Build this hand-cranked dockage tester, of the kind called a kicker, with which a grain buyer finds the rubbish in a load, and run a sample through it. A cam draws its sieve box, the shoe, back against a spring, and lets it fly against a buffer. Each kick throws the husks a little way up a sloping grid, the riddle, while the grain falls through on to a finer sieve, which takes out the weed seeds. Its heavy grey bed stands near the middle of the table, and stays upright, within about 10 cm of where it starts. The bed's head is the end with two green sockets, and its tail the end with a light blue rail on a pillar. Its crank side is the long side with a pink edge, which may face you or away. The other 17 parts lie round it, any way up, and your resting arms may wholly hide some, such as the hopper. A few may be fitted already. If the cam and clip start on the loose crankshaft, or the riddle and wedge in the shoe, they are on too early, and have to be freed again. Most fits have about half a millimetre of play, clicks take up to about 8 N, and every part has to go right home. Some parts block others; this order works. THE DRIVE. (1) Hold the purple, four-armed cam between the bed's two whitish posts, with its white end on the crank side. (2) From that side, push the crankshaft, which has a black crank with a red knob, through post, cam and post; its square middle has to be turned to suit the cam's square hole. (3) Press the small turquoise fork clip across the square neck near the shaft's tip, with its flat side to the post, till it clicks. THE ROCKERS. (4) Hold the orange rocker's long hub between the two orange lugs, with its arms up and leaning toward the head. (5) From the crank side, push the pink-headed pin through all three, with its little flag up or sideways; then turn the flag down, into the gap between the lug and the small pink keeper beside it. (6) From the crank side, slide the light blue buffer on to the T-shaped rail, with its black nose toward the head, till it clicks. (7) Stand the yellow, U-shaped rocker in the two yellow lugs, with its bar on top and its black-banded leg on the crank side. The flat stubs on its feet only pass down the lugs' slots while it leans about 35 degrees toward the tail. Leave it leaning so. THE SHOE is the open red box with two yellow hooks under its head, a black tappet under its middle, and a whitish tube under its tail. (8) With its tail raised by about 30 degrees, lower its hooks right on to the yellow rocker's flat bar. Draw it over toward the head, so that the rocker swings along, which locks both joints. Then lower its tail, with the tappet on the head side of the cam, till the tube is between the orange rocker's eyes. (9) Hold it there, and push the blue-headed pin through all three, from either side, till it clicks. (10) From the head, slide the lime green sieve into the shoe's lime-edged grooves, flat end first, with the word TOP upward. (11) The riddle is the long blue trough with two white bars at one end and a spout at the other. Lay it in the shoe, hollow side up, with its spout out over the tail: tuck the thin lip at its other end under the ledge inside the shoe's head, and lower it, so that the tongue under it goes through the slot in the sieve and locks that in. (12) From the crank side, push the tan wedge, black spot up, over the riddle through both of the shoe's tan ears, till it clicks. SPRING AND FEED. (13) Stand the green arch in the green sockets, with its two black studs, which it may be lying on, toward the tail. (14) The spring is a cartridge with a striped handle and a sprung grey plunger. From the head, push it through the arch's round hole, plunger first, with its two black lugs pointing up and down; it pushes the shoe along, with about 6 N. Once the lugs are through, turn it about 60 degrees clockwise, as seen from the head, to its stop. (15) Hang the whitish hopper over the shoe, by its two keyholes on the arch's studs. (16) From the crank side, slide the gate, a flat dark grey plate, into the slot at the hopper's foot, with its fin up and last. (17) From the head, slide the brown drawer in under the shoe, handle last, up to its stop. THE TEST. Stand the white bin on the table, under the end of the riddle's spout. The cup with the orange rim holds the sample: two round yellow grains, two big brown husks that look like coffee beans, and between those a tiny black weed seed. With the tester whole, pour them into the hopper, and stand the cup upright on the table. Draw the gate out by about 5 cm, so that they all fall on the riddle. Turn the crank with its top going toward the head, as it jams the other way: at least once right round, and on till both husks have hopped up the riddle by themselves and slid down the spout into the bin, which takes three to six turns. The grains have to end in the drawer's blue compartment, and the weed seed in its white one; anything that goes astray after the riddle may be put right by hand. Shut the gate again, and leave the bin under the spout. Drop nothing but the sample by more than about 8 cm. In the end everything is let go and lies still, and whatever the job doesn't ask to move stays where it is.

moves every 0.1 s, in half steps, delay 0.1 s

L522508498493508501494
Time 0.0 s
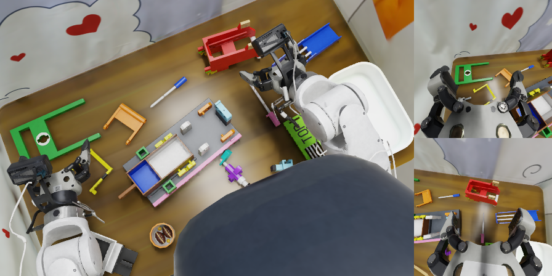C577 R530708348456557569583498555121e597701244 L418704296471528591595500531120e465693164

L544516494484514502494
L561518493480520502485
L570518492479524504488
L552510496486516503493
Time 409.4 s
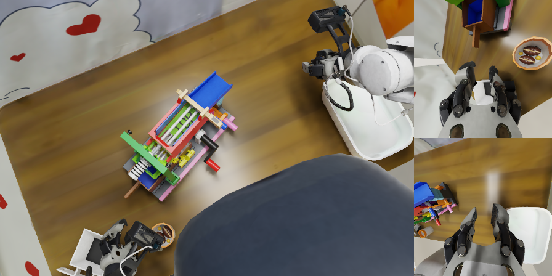C577 R559713345464584540591522536033e630606286 L450733251492567574569557456027e400641177

L469526435493484486500
L470520442496486490500
L475518451498490490500
L478518458497492492500
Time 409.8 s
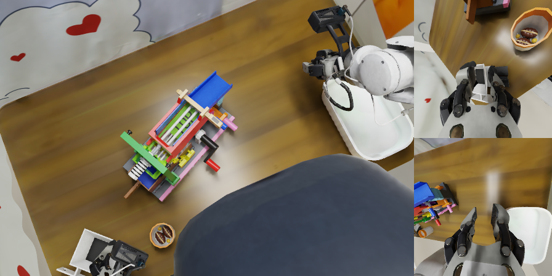C577 R559713345464584540591522536033e630606286 L445737240492570571579548462025e401636169

L483512469497494497500
L487510475499494497500
L488508478500496496500
L490508478499496497500
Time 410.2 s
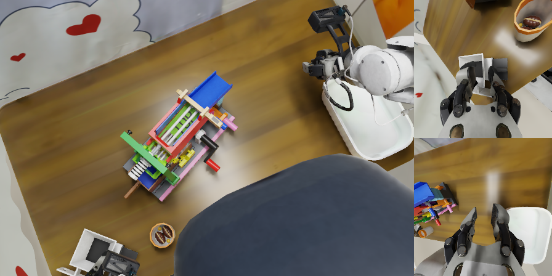C577 R559713345464584540591522536033e630606286 L442739235492571570583544465025e402634166

L489508480
L492506482499498497500
L490506483499496497500
L490508483499496497500
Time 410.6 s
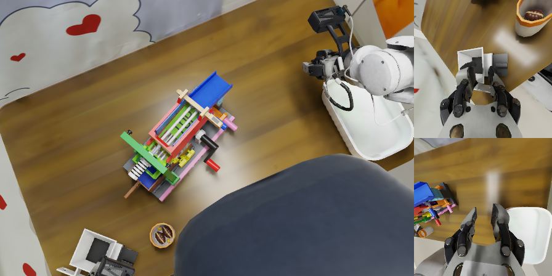C577 R559713345464584540591522536033e630606286 L441740232492571570584543467025e402633165

L495506487
L498504490
L498502495
L497502497
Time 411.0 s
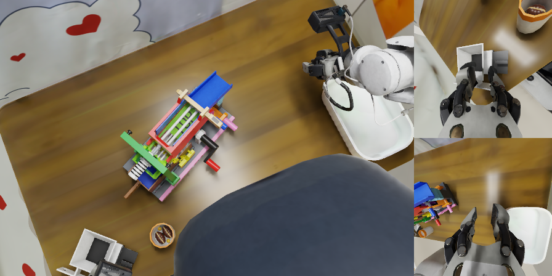C577 R559713345464584540591522536033e630606286 L440740230491571570585542468025e402632164

L499502497
hold
hold
hold
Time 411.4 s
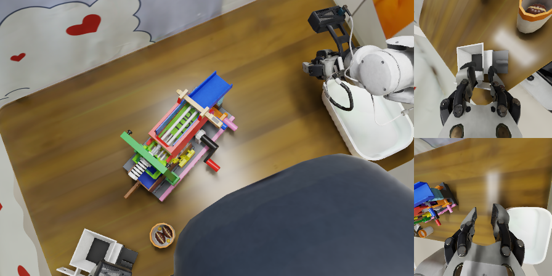C577 R559713345464584540591522536033e630606286 L440741230491571570585542468025e403632164

hold
hold
hold
hold
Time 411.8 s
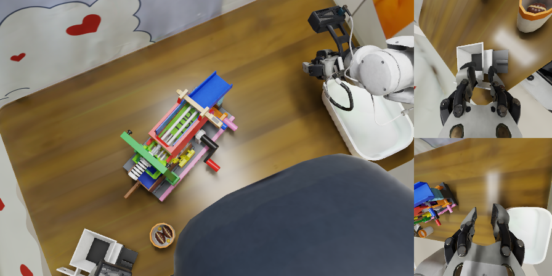C577 R559713345464584540591522536033e630606286 L440741230491571569585542468025e403632164

hold
hold
hold
hold
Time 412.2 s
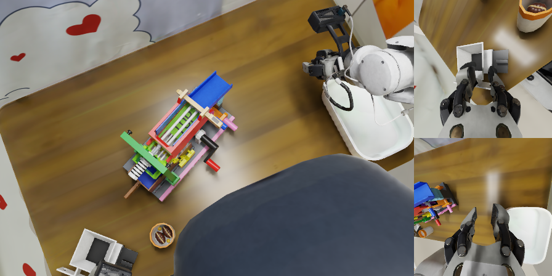C577 R559713345464584540591522536033e630606286 L440741230491572569585542468025e403632164

hold
hold
hold
hold
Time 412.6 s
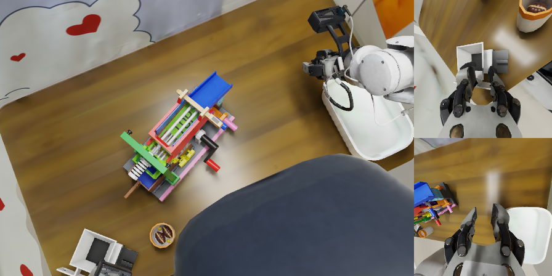C577 R559713345464584540591522536033e630606286 L440741230491571569585542468025e403632164

hold
hold
hold
hold
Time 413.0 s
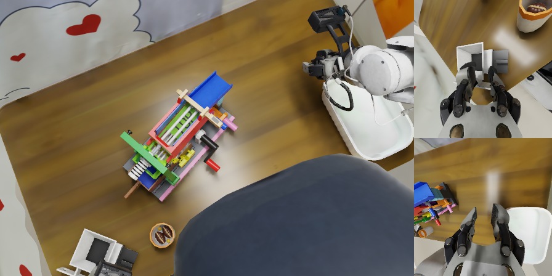C577 R559713345464584540591522536033e630606286 L440741230491571569585542468025e403632164

hold
hold
hold
hold
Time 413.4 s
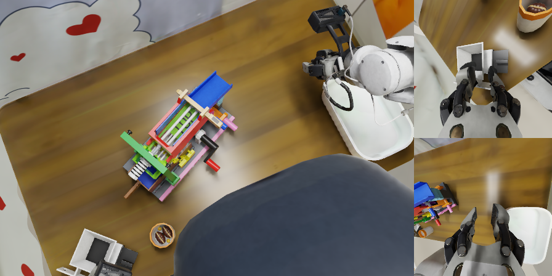C577 R559713345464584540591522536033e630606286 L440741230491571569585542468025e403632164

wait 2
L500510511
L500518520
L498518525
L498510516501498498500
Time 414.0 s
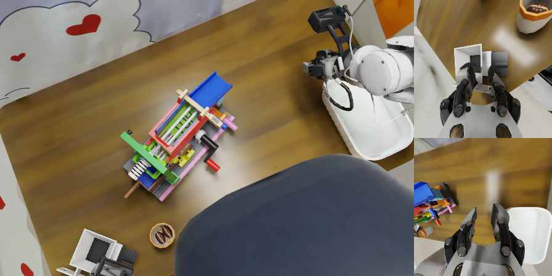C577 R559713345464584540591522536033e630606286 L440743232492572569585541467025e402634166

L495508513
L496508514
L496510516
L496510514
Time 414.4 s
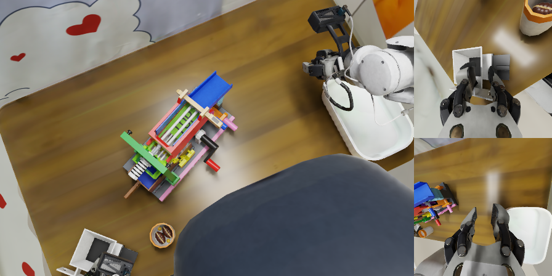C577 R559713345464584540591522536033e630606286 L440745234492572569586541468025e402637168

L496508516
L498508516
L497504512
L497502507
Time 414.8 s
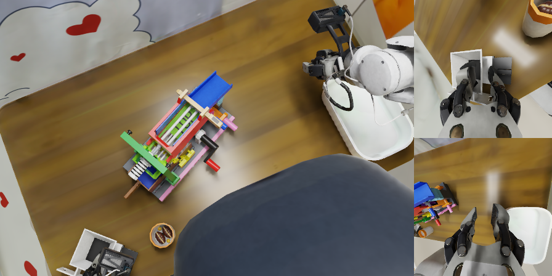C577 R559713345464584540591522536033e630606286 L440747236492572569586541468025e401639170

L496500505
L498498504500500500475
L498498504500500500475
L500496506502500501488
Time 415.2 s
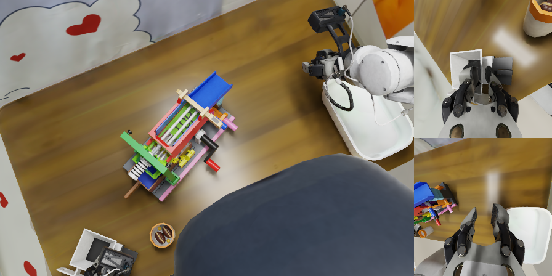C577 R559713345464584540591522536033e630606286 L439748236492572569586541468008e401639170

L500496504
hold
hold
hold
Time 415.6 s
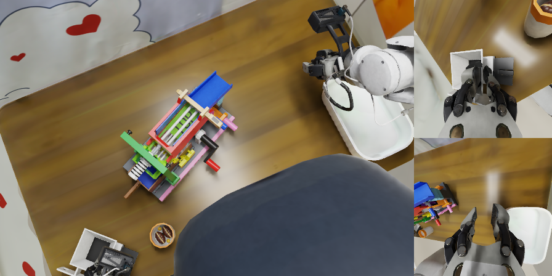C577 R559713345464584540591522536033e630606286 L439747236491572569585541468003e401639170

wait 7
L497480503
L494458508
L480440528501502498498
L468430545503504497498
L451426566506504496498
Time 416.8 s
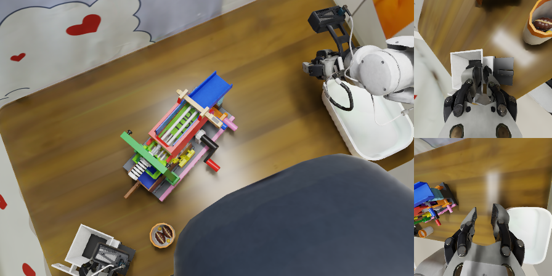C577 R559713345464584540591522536033e630606286 L439741238494572569585540466003e402633166

L446428573506504496498
L444422583507504499498
L453422582506506496498
L463418584508508497498
